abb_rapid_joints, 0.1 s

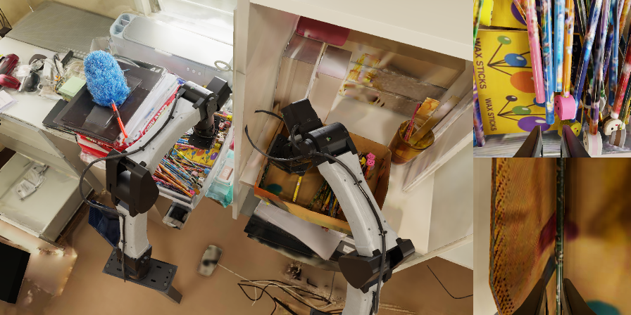R joints 41 115 133 -83 -8 50, 324 0 269, 23 38 -90, -8 -91 -41, 12. L joints -16 110 112 -84 -4 -105, 376 214 186, 15 4 -99, 99 -1 15, 15. Camera -97 -2 962, 50 13 -86, 28 -96 2
T_ROB_R: MoveAbsJ [40.8,115.0,133.5,-83.3,-8.0,49.9], vmax, fine, tool0;
T_ROB_R: g_MoveTo 12.4;
T_ROB_L: MoveAbsJ [-16.2,110.4,111.7,-83.6,-4.2,-105.1], vmax, fine, tool0;
T_ROB_L: g_MoveTo 15.4;

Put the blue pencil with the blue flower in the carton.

T_ROB_R: MoveAbsJ [41.1,114.8,132.7,-83.2,-7.8,49.5], vmax, fine, tool0;
T_ROB_R: g_MoveTo 12.2;
T_ROB_L: MoveAbsJ [-16.4,110.7,111.8,-84.0,-4.6,-105.2], vmax, fine, tool0;
T_ROB_L: g_MoveTo 15.5;
